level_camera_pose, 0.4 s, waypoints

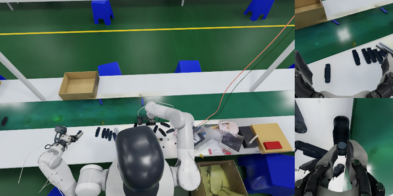R 40 1252 576, 0 100 0, -10 0 99, 14. L -505 1033 425, 29 28 91, 95 0 -30, 126. Camera 1280, 0 83 56, 100 0 0
R510813394500600500490500599014 L374758356529528591595500470126

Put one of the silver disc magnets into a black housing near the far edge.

R510814394500600500490500599041
